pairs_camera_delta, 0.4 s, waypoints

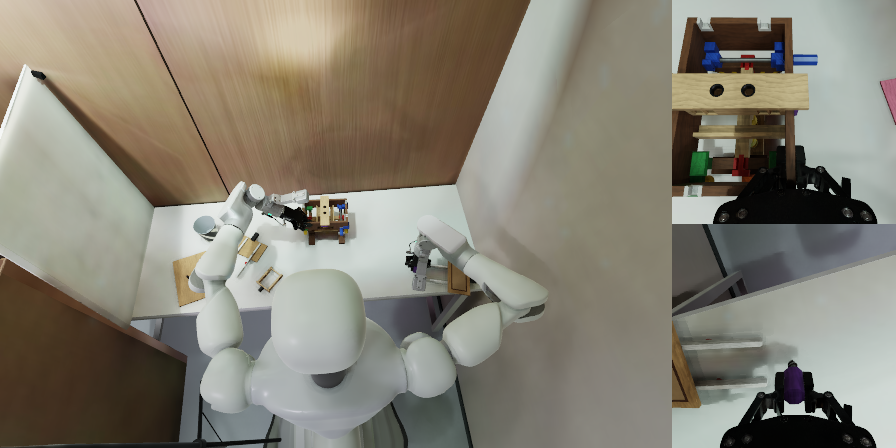R 296 164 1315, 3 53 85, -98 -15 13, 17. L -103 -3 1352, 73 34 60, 3 85 -52, 8. Camera 1298, -3 -52 -85

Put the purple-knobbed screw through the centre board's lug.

R: position x=-12 y=-8 z=-4 rotation rx=+3.0 ry=-0.8 rz=+2.7 grip=-17 | L: rotation rx=+0.1 ry=+0.0 rz=+0.0 grip=-8
